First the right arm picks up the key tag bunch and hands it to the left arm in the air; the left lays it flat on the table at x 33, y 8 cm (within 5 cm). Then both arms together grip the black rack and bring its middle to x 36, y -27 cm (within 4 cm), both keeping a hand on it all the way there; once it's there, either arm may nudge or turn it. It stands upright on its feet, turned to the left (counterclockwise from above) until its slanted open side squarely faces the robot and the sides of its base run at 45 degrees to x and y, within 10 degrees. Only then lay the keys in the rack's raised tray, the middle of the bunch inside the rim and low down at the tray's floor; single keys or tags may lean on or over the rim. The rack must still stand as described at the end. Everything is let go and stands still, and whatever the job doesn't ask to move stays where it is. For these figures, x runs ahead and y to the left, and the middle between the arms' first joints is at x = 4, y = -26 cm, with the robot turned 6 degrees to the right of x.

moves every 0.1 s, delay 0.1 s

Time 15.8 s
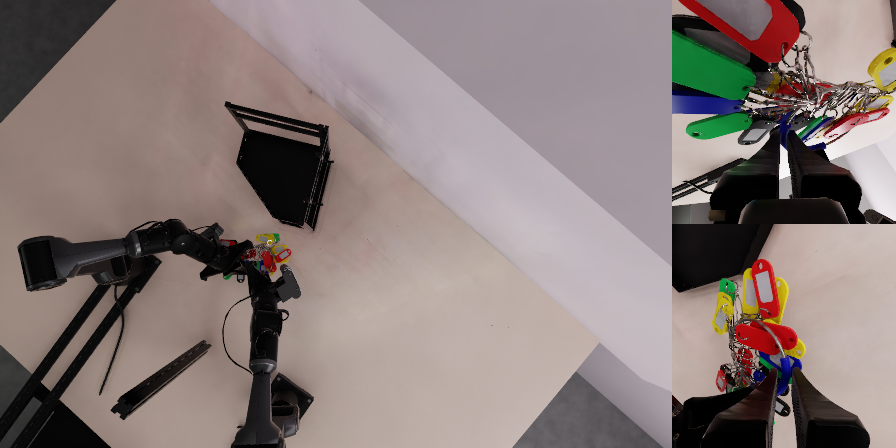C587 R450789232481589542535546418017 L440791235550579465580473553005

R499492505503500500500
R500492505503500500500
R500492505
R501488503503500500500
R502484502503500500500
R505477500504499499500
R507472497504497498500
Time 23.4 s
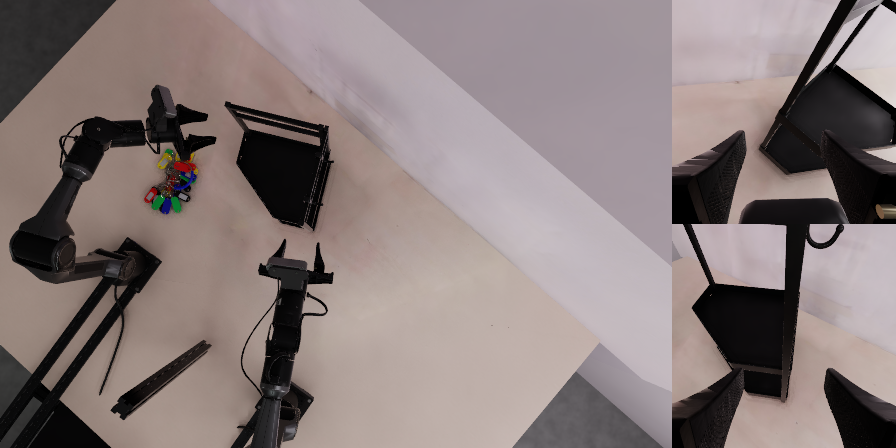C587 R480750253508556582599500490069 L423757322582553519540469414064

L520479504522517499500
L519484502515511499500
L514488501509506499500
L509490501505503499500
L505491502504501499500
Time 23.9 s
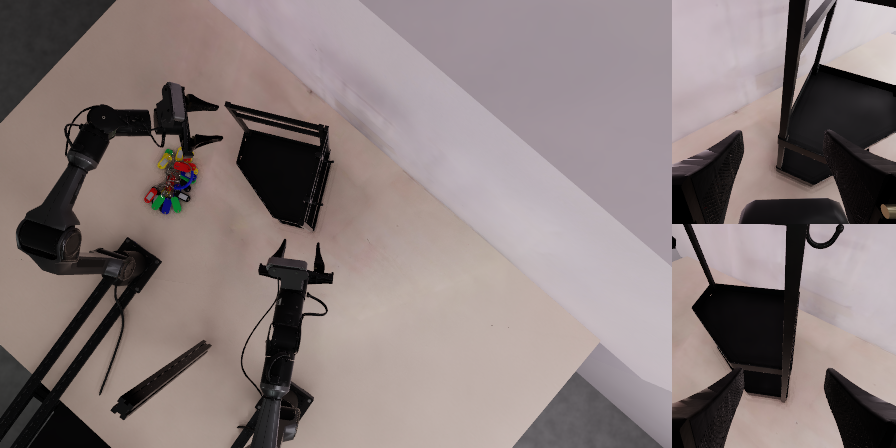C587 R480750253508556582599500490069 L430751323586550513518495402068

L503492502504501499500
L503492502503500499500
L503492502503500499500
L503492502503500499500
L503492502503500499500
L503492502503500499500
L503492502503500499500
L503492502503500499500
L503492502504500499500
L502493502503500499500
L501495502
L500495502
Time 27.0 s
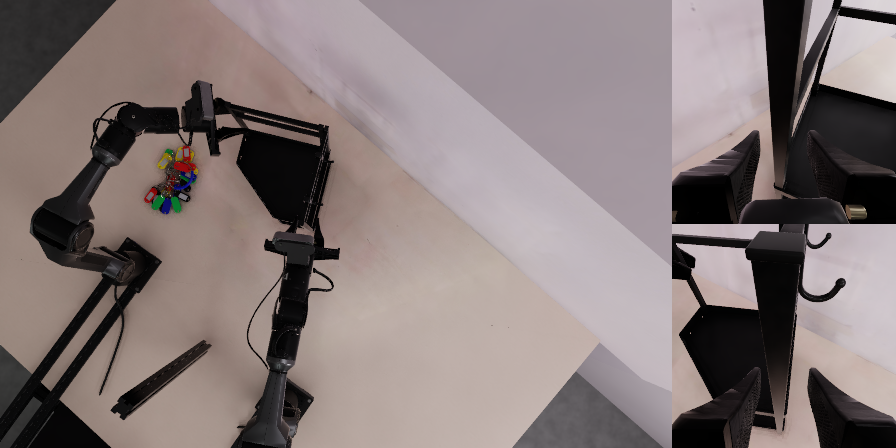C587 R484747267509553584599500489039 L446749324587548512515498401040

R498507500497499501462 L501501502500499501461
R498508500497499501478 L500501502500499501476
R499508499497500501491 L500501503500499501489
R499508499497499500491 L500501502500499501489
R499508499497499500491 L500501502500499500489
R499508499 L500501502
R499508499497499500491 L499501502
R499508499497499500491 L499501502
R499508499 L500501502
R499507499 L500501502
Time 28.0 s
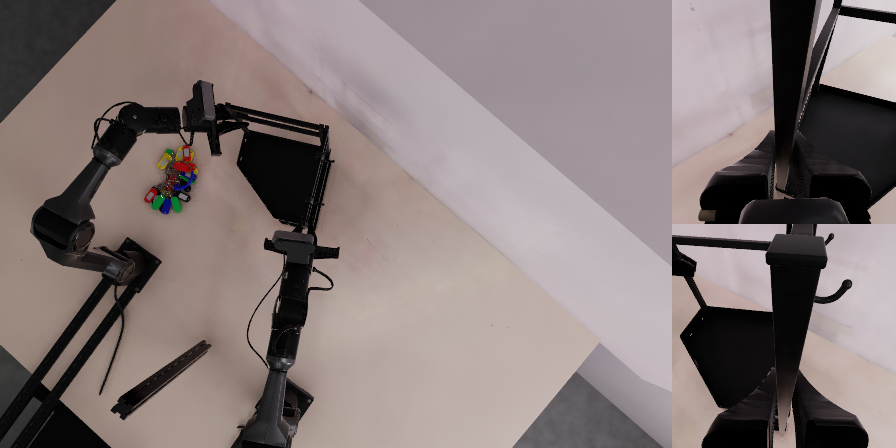C587 R483747267509553584599500490010 L447749324586549512515498401012

R499507499 L499501502
R499507499 L500501502
R499507499 L500501502
R499507499 L500501502
R499507499 L500501502
R499507499 L500501502
R499507499 L500501502
R499506499 L500501502
R499506499 L499501502
R499506499 L499501502
R499506499 L500501502
R499501499 L500497502
R500496499 L500493501
R500494495 L497491495
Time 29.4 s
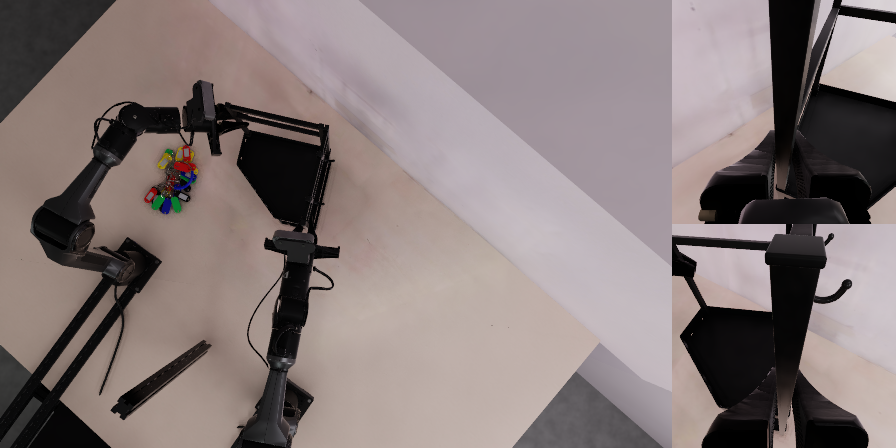C587 R484747268508554584599500490010 L447749325586549512515498401012

R499492490499497500491 L495489488500498500490
R499493480499494500491 L489490474500496500490
R499492472500491500491 L484490462500494500490
R498492462501488500491 L478490448500493499490
R498492457501487499491 L475491439500492498490
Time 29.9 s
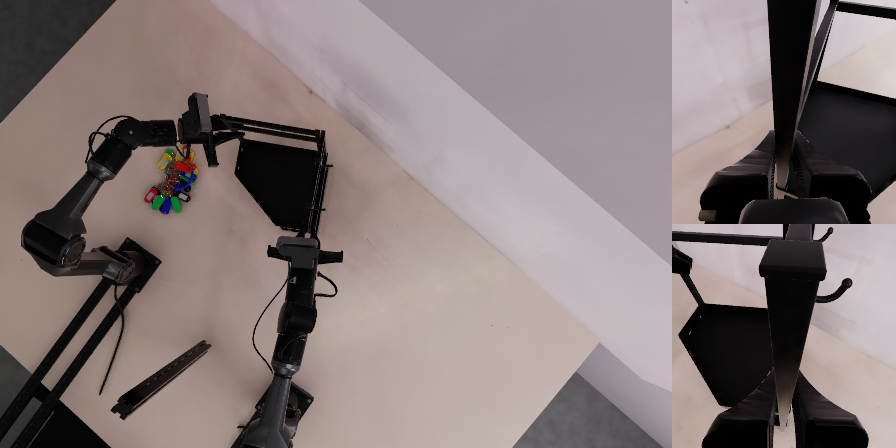C587 R484748262503556582600501496010 L443750316585551516520499402012

R498492455502486499491 L475491435500492498490
R498492455502486499491 L475491434500492497490
R498492457503486499491 L476492435499492497490
R498491460503487499491 L477491438500492497490
R498492468503490499492 L481492451499493497490
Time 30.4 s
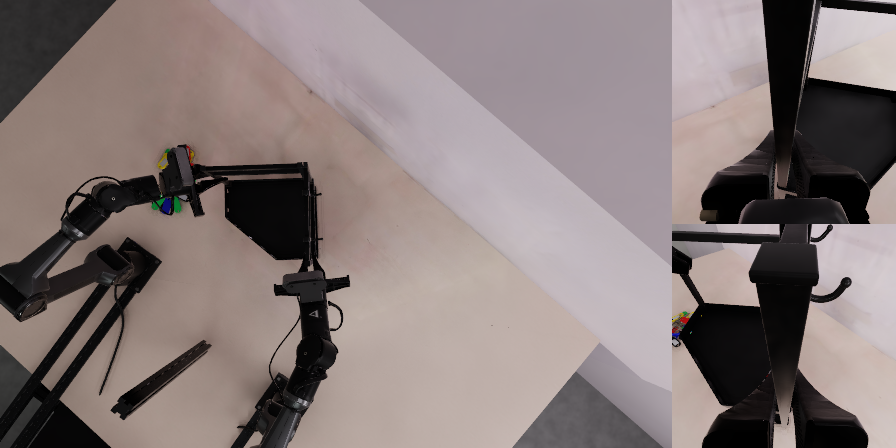C587 R485748245486557581599502516010 L434750289582551525529500404011

R498492475503493499491 L486491464500495497490
R498492484503496499491 L490492478500496497490
R499493489503498499491 L493493486500496497490
R499496493 L495496493500497497490
R500498495 L497498496500498497490
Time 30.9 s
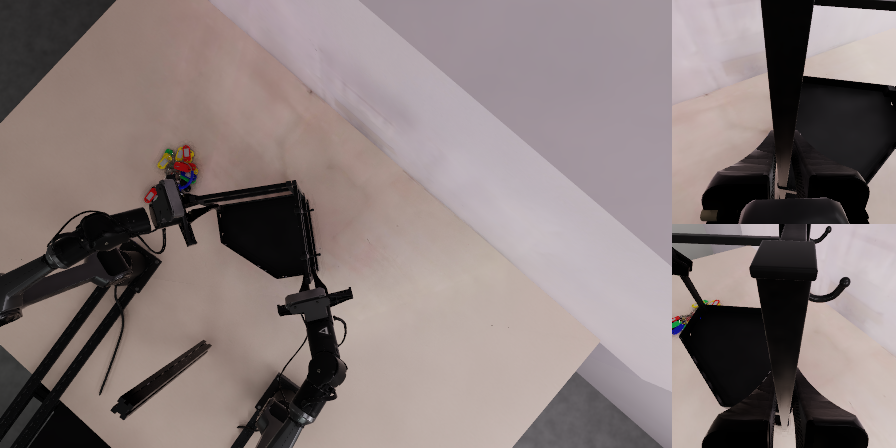C587 R484748238478556580597502526010 L429750276581552529534500406011

R500501496 L498501498500498497490
R501503496 L498504499500498497490
R500505496 L498505499
R500507496 L498507499
R500506496500501499526 L498507498497499500525
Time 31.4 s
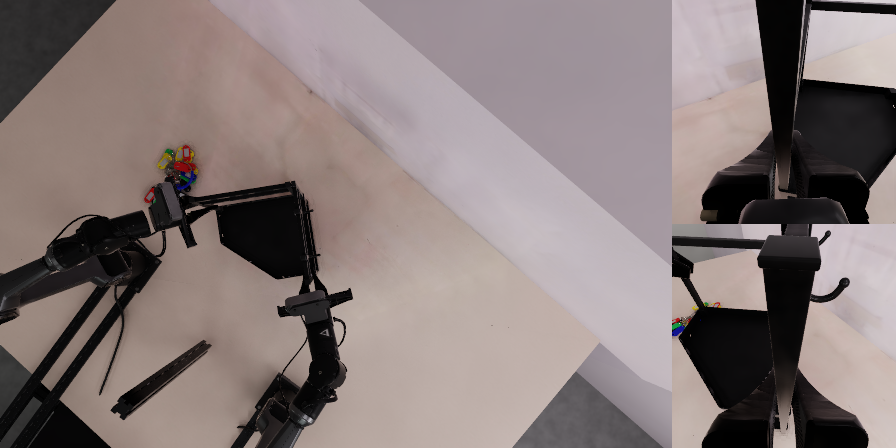C587 R484748237478554581597501526010 L429750276582549531535502406011

R500506496499501500526 L498507498497499500525
R500505496499501500518 L498506498498500501518
R501499498 L498504499
R502498498 L498503499
R502498499 L498503500
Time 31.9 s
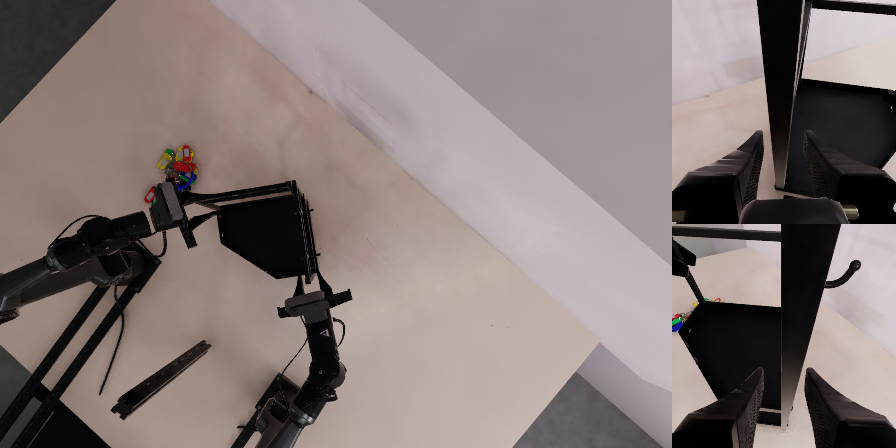C587 R484750237477555581596501527034 L429751276582548531536499407034

R502498499 L498503500
R501498499 L498503500
R501498499 L498503500
R502498499 L498503500
R501497499 L498503500
R501497499 L498503500
R502497499 L498503500
R502497499 L498503500
R502497499 L498503500
R501497499 L498503500
R501497499 L498503499
R501498499 L498503500
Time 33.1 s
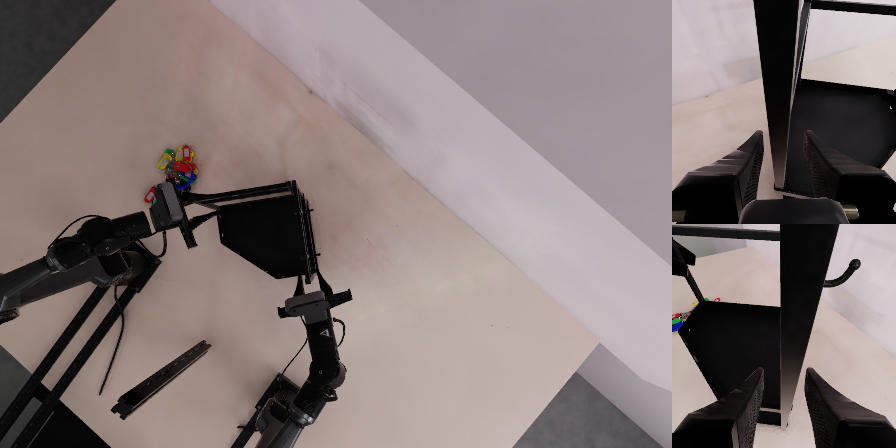C587 R484750237477555581596501527034 L429751275582548530535499406034

R501498499 L498503500
R501498499 L498503500
R502497492 L492503499
R504497486 L485504499499499502500
R506497474500502500507 L474508494497499504506
R505496466501501500507 L466510489496499505506
R504496464501500500506 L462529484489497514506
R504496465 L461546481482495522500
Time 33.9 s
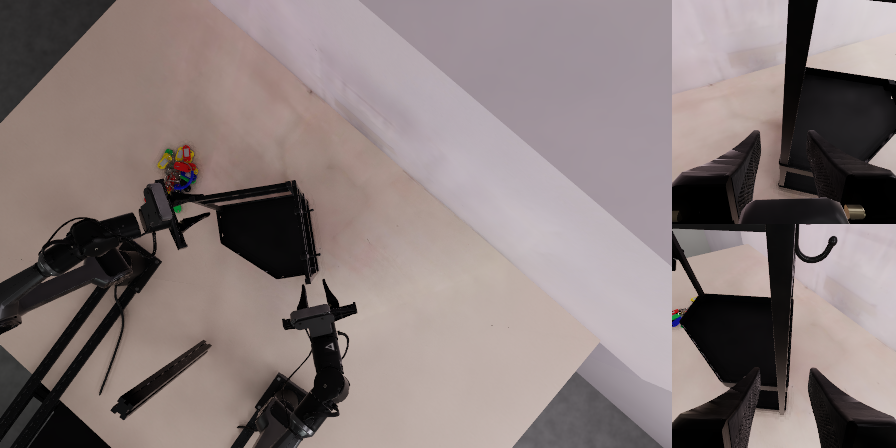C587 R488750228479555581597501524041 L421753274579553530538496407039

R502496474 L466554492481490527500
R500495482 L471552502485486529500
R498496490 L477544516492481528500
R497496495 L480539526497477527500
R497496498 L479537535504474524495
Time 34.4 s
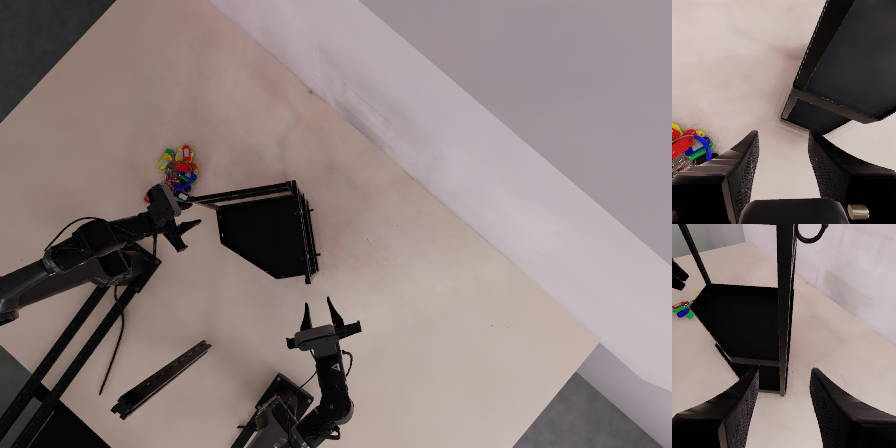C587 R489750220478555581597501525043 L410771271555580525552491415041

R498496499 L478537540508473523495
R498496499 L471542541511473523492
R498496499 L464548540512474523495
R498496499 L465544533512479519493
R498496499 L471535528512483515495
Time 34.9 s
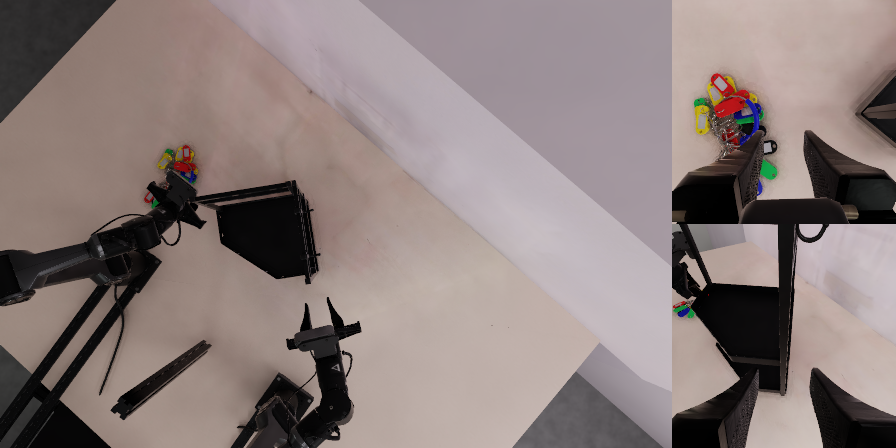C587 R489750219478555581597501525043 L400791287508589545579521442032

R498497500 L482524520509491509500
R498497500 L491518513506496504500
R498497500 L496510508503499502500
R498497500 L497504505
R498497500 L496501504
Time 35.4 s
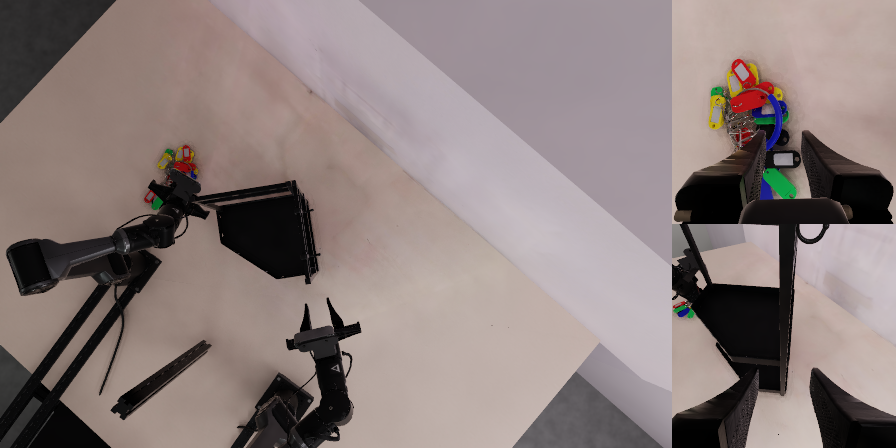C587 R489750219478555581597501525043 L395801292496586551582532453029

R498497500 L495500503
R498498500 L495499503
L495499503
L495499504
L495499503
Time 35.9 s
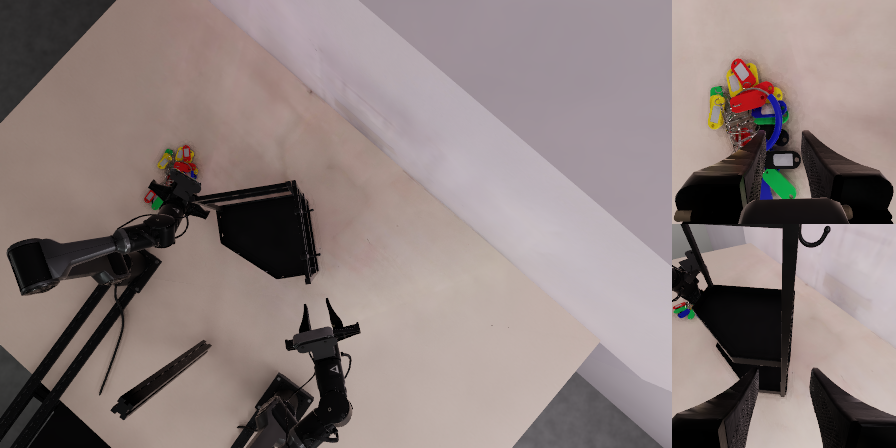C587 R489749219479554581597500525043 L395801292495586551582532453029

L495499503
L496499503
L496499503
L495499503
L495499504
L494505507
L493510511
L493516515
L493519516
L494518515
L495517514
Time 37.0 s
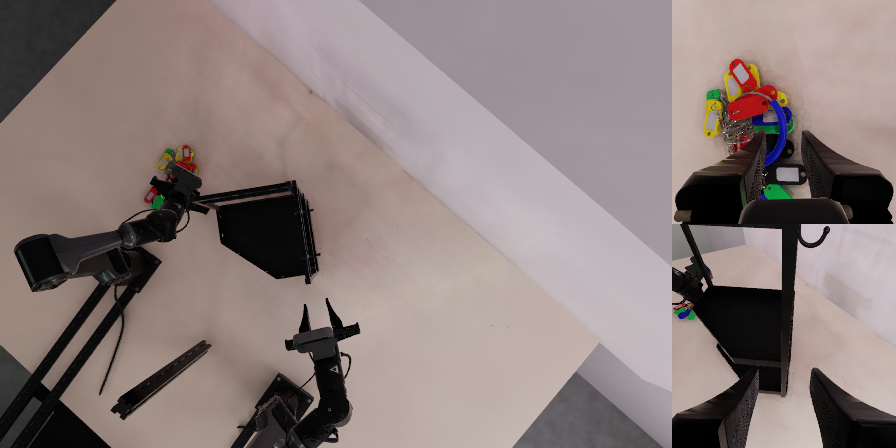C587 R489749219479554581597501525043 L394806296495586551582533454029

L495513511
L495510508
L495506506
L495503504
L495502503
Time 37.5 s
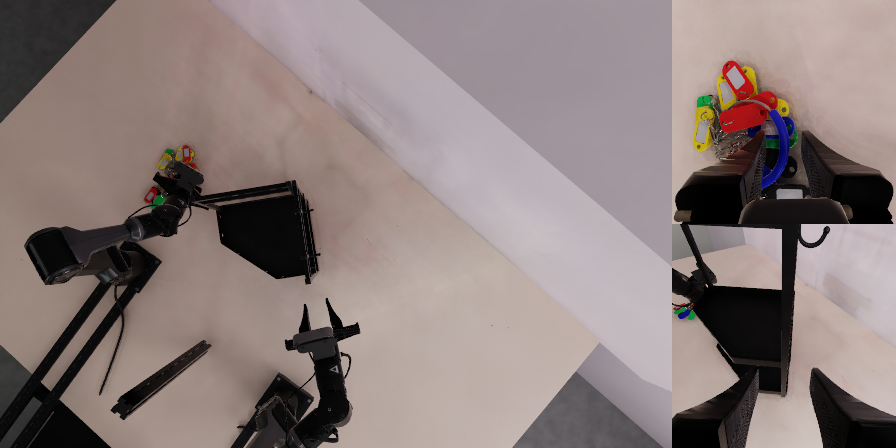C587 R489749219479554581597501525043 L394810299495586552582532454029

L495501502
L495501502501500502471
L495501502501500502471
L495500502501500502485
L495500502501500502494
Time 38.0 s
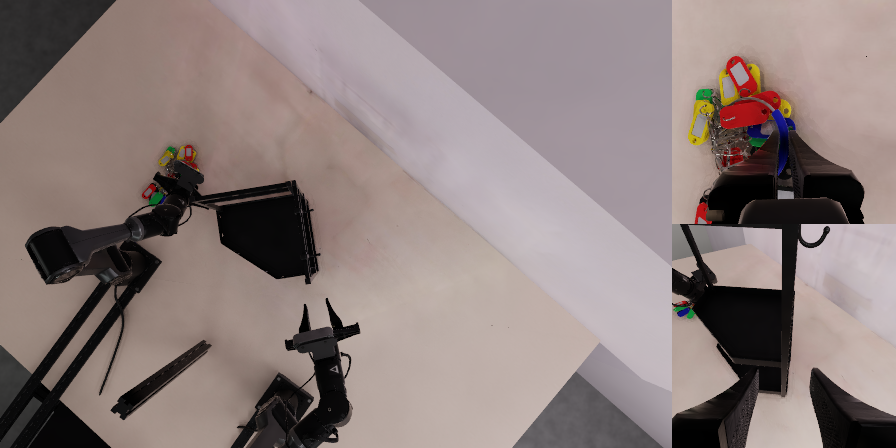C587 R489749219479554581597501525043 L394811300495585552583532454006

L495500502501500502495
L495500502501500502495
L495500502
L495500501
L495500501
L496500501
L496500501
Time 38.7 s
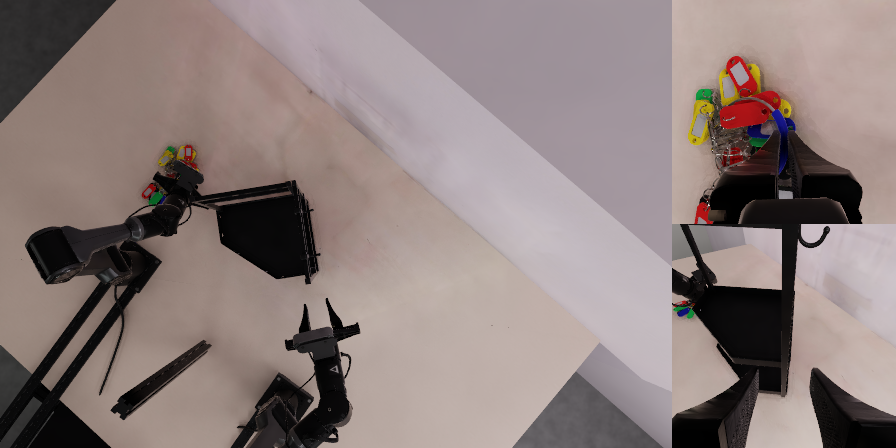C587 R489749219479554581597501525043 L394811300495585552583533454005

L496500501
L496500501
L496500501
L497500501
L497500501
L497500501
L497500501
L497500501
L497500501
L497490501
L498480502502499501496
L499464495500499498496
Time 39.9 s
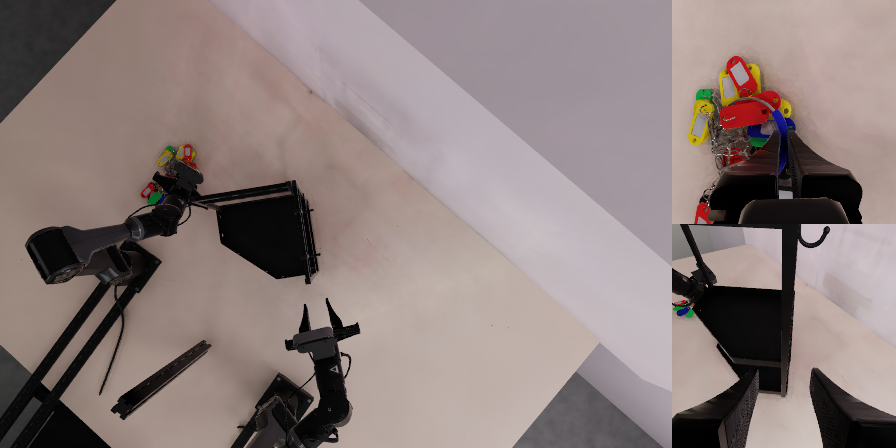C587 R489749219479554581597501525043 L393811300495585552582533454005

L502450490498498494496
L507446473492500487496
L510449458487501481496
L519449446484502472496
L527448440483502465496
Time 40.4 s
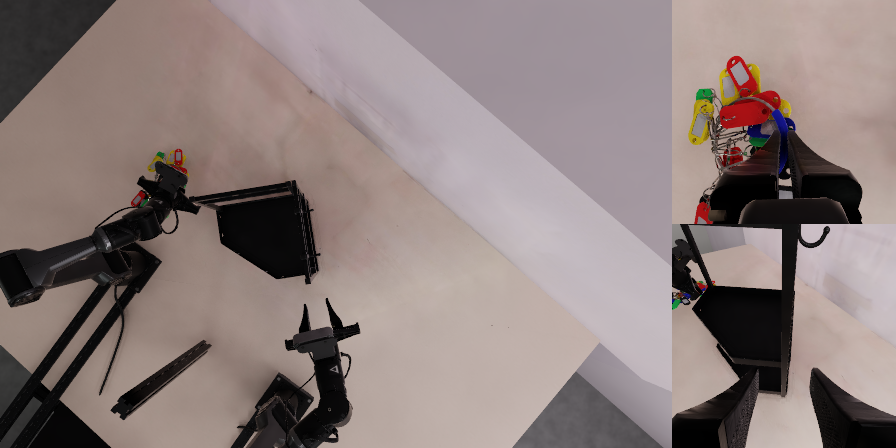C587 R489749219479554581597501525043 L393793291505589545587518455005

L532442439482496460496
L533436441481492459496
L529430442477487461496
L525428442474485463496
L522429439476497468496
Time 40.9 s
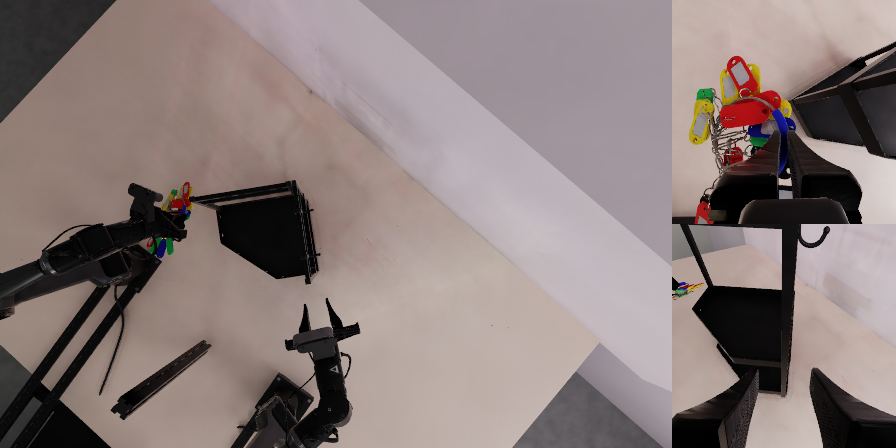C587 R489749219479554581597501525043 L403771268546586525587463469005

L520431436481508473496
L519437435494526478496
L518443436504536481496
L519452445515542484496
L520458453522544486496
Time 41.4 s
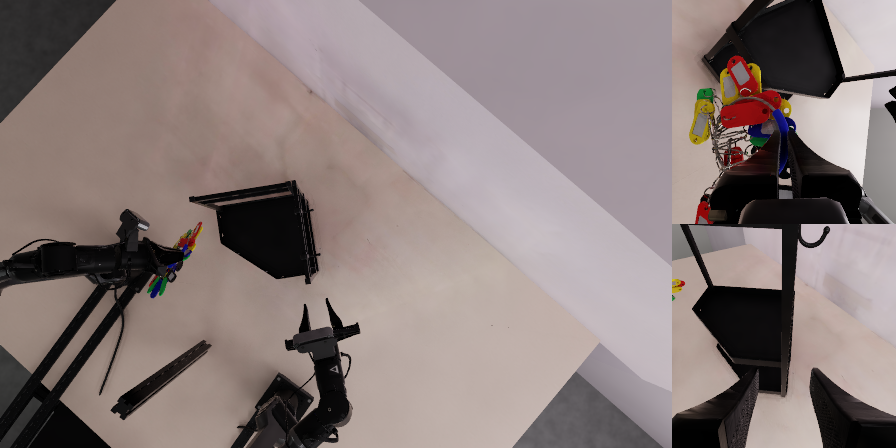C587 R489749219479554581597501525043 L411749243570571498565436459005

L526467464528543489496
L532474472532542491496
L538482481535540493496
L542488487536538495496
L547496493537537497496
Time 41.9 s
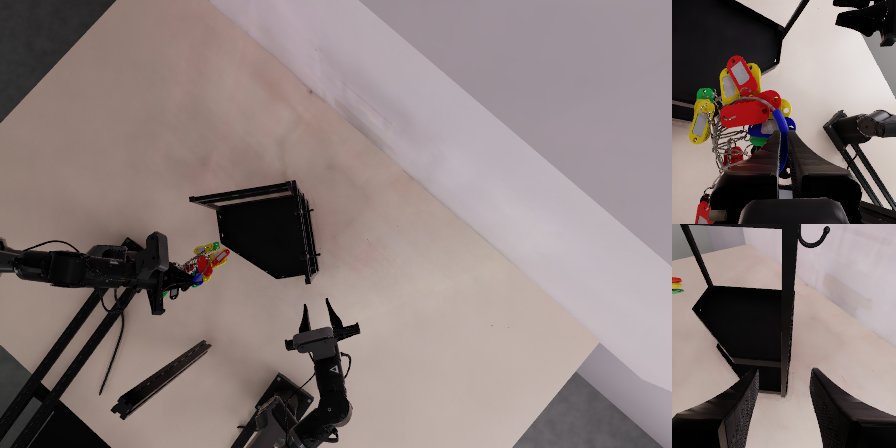C587 R489749219479554581597501525043 L419742231568571484527455415005

L550502498538537499496
L552510503537537501496
L553516506537538503496
L549517511531534503496
L545518514526530502496
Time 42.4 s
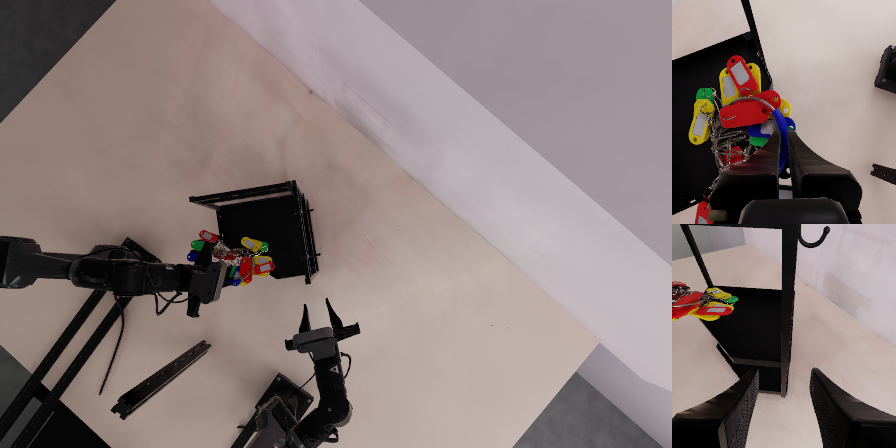C587 R489749219479554581597501525043 L440751232552585492473508404005

L537514517518522500496
L532508518513516498496
L525500515507509496496
L519495511503505495496
L514490505501503494496
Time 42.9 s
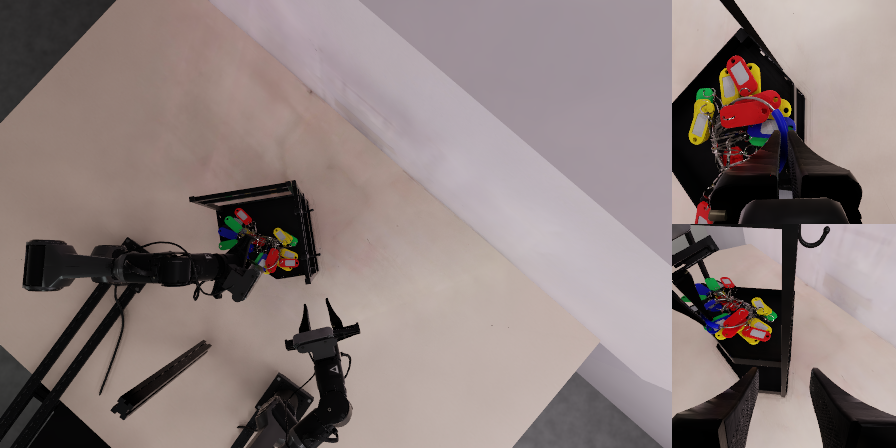C587 R489749219479554581597501525043 L451762240544590499449523417005

L511488501500503494496
L510486497500502494496
L509486496499502494496
L509486496499502494496
L508487496499502494496
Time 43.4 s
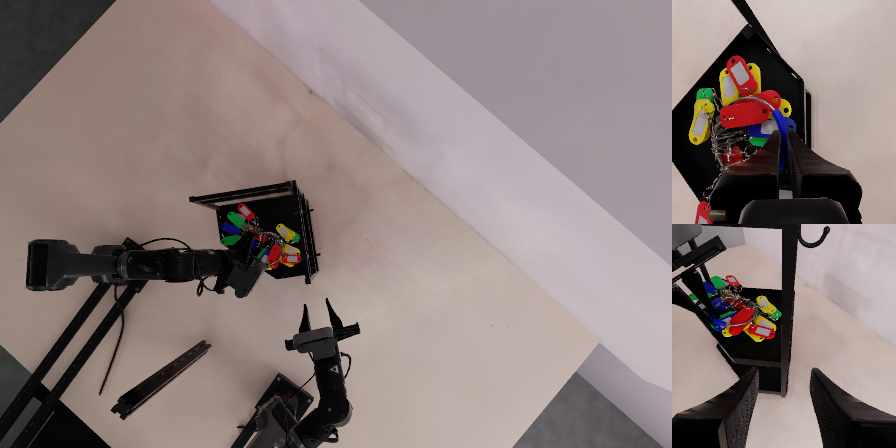C587 R489749219479554581597501525043 L452762242544590499448525418005

L508487496499501494496
L508487496499501494496
L508487496499501494496
L508487496499502494496
L508487496499502494496
L508487496499501494496
L508487496499501494496
L508487496499501494496
L508487496499501494496
L508489496499503494496
L508491496499505494496
L508493496499508493496
L507496496499510493496
L507510496500512493496
L507521496500513492496
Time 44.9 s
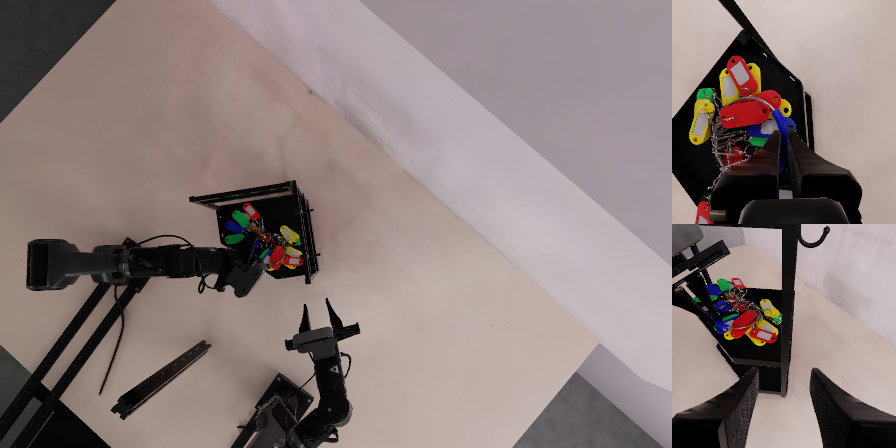C587 R489749219479554581597501525043 L453763242545589497444526421005

L507517496500510492496
L507506496499505493496
L507498497499502494496
L504497496499501495496
L503497496499501496496
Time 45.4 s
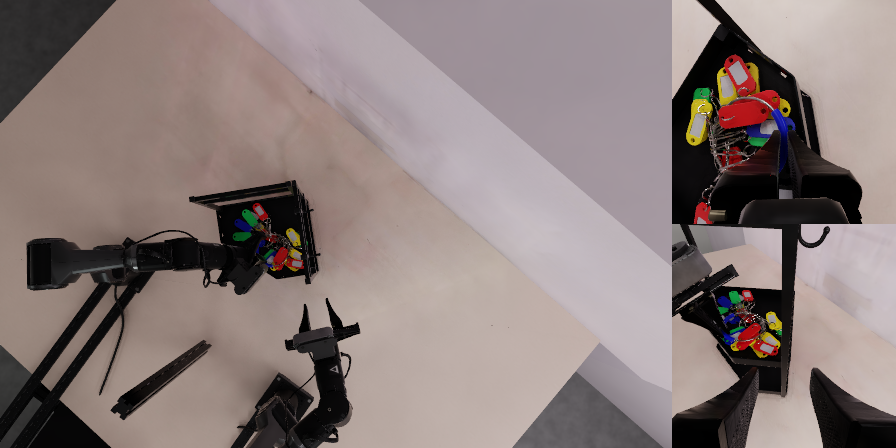C587 R489749219479554581597501525043 L454772242548587492437528428005

L502497497499501497496
L502497497499501498521
L502497496499501498521
L502496496499501498514
L501496496
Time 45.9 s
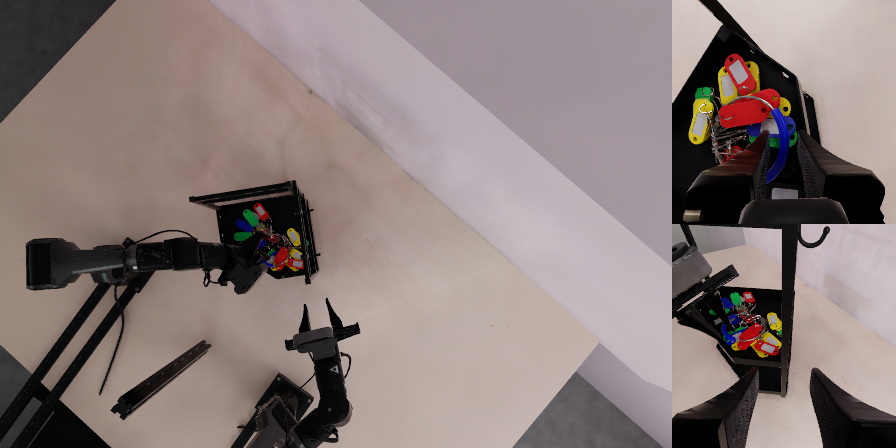C587 R489749219479554581597501525043 L454772242550586493437530428023

L501496495
L501497495
L501497495
L501497495
L501497495
L501496495
L501497495
L501497496
L501497496
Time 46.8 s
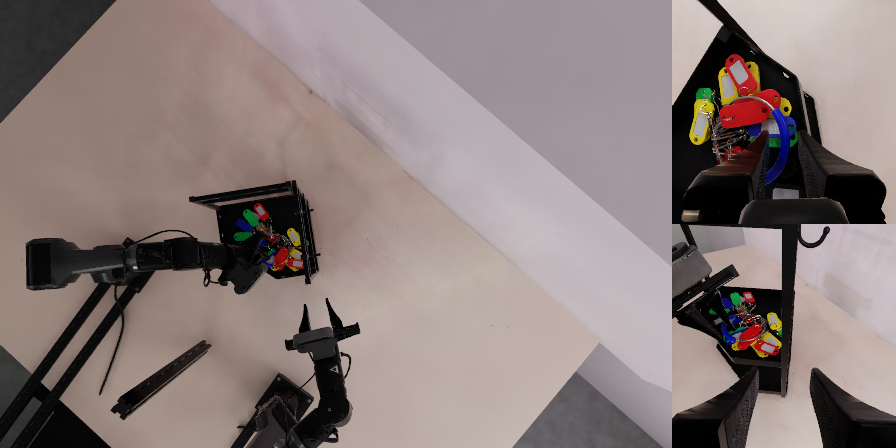C587 R489749219479554581597501525043 L454772242550586493437530428024

L501497496
L501497496
L501497496
L500497496
L500498497
L499498497
L499498497
L499498497
L499498498
L499498497
L499499498
L499499498
L499499498
L499499498
L499499498
L497494498
L495490499
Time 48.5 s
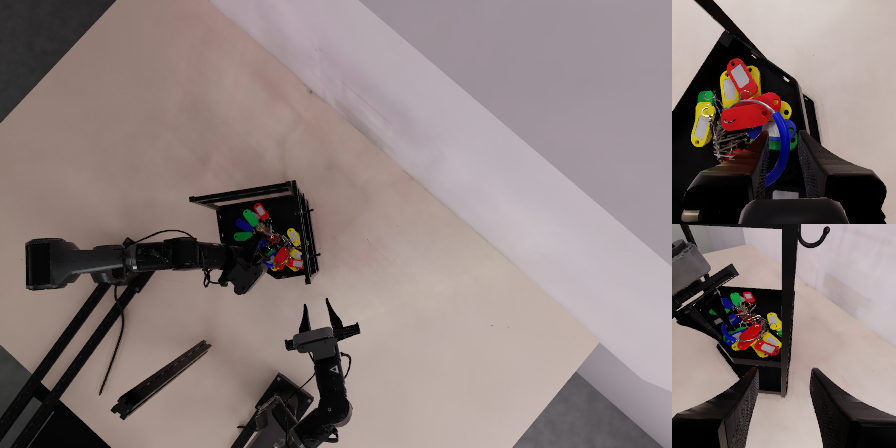C587 R489749219479554581597501525043 L454771242551586492437530428024

L491480495499501499500
L488471492499502498500
L495470480498505495500
L502474471497507492500
L505481473497507493500
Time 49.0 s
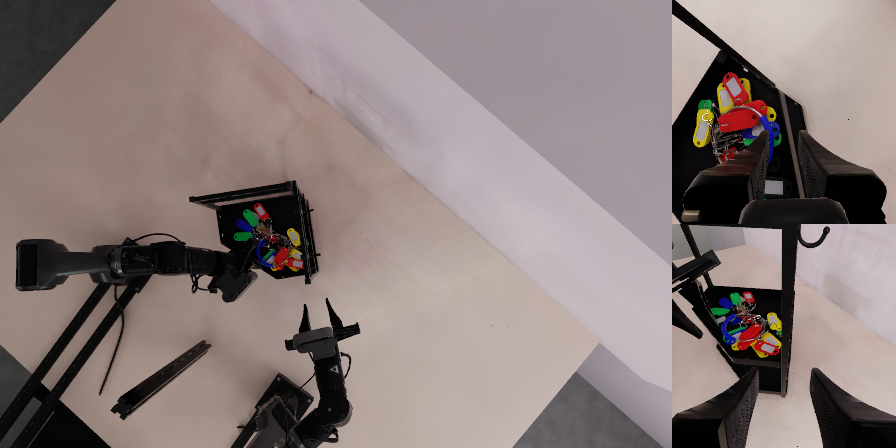C587 R489749219479554581597501525043 L451765237551585488435529430024

L506484481498505493500
L506488493499502495500
L506490500500500496500
L506492503501499497500
L506493504501499497500
